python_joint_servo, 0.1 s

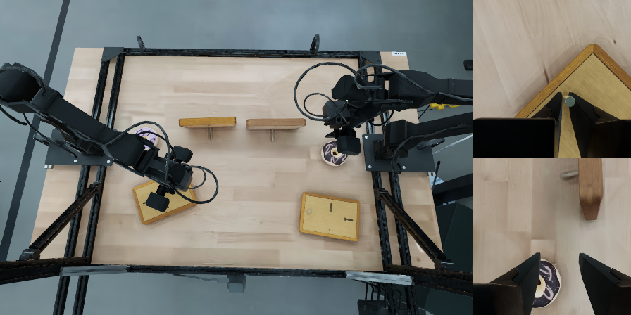R joints -8 53 41 -56 -4 -9, 25 -255 130, -1 38 -92, 100 0 -1, 34. L joints -23 88 42 -22 -2 -2, -126 168 39, -14 -36 -92, -93 37 -1, 6. Camera -299 -6 884, 30 1 -95, 2 -100 -1
right.servo_j([-0.147, 0.929, 0.723, -0.971, -0.068, -0.161])
right.gripper.move(0.034)
left.servo_j([-0.408, 1.531, 0.737, -0.376, -0.031, -0.043])
left.gripper.move(0.006)

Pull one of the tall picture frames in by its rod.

right.gripper.move(0.035)
left.servo_j([-0.389, 1.657, 0.875, -0.383, -0.021, -0.021])
left.gripper.move(0.000)
